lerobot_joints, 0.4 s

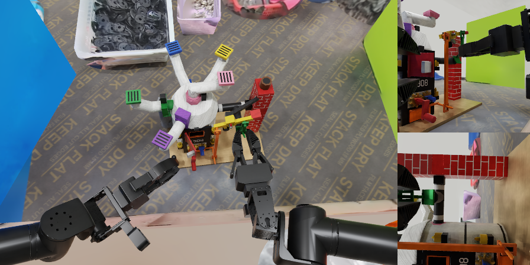R joints -54 -58 91 -134 125 5 74, 466 -114 171, 99 11 -11, -11 99 -4, 15. L joints 103 111 56 -127 -30 17 34, 397 68 128, 61 -79 0, 0 0 -100, 34. Camera 146 3 873, 42 0 -91, 0 -100 0
{"right_j1.pos": -54.1, "right_j2.pos": -58.1, "right_j3.pos": 90.7, "right_j4.pos": -134.4, "right_j5.pos": 125.2, "right_j6.pos": 5.4, "right_j7.pos": 73.7, "right_grip.pos": 16, "left_j1.pos": 102.6, "left_j2.pos": 110.7, "left_j3.pos": 56.4, "left_j4.pos": -126.8, "left_j5.pos": -29.9, "left_j6.pos": 16.6, "left_j7.pos": 34.5, "left_grip.pos": 36}

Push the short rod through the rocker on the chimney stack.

{"right_j1.pos": -53.9, "right_j2.pos": -57.9, "right_j3.pos": 91.0, "right_j4.pos": -134.1, "right_j5.pos": 125.5, "right_j6.pos": 5.3, "right_j7.pos": 73.8, "right_grip.pos": 0, "left_j1.pos": 102.6, "left_j2.pos": 110.7, "left_j3.pos": 56.4, "left_j4.pos": -126.8, "left_j5.pos": -29.9, "left_j6.pos": 16.6, "left_j7.pos": 34.5, "left_grip.pos": 37}
